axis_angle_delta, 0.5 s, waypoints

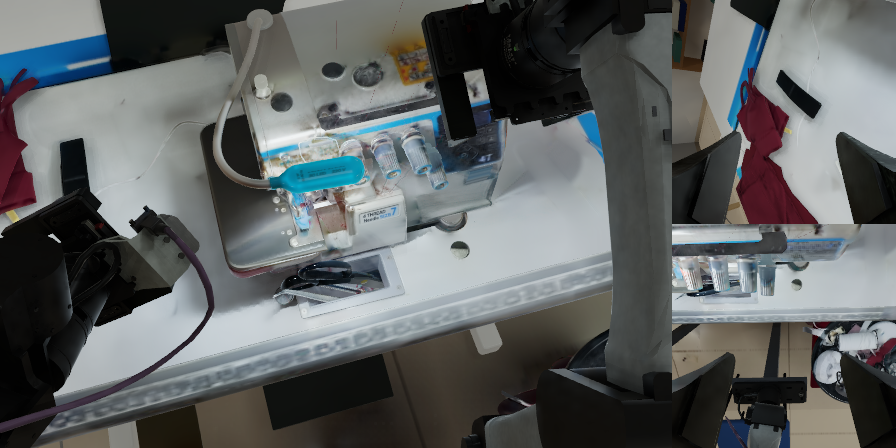R 273 -300 316, 46 -1 -89, -2 -100 0, 87. L 332 101 194, 86 -32 -40, -50 -38 -78, 77. Camera -28 -64 779, 45 -13 -88, -27 -96 0

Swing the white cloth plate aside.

left position: -4.6 -8.9 -3.6; rotation: 0.42 -0.65 -0.63 38.4; gripper: 7.6
